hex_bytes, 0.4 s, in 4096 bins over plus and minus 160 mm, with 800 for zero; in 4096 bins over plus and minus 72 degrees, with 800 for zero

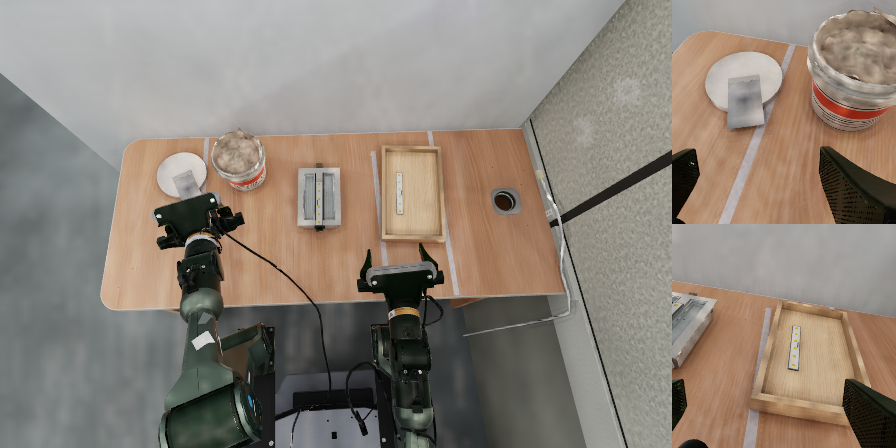R 129 736 193, -2 39 92, 99 -15 8, 100. L -283 730 276, -30 64 71, 94 5 35, 79. Camera 850, 1 94 33, 100 -1 0

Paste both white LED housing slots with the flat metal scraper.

80080080080080080000083D694CE685678E77A379
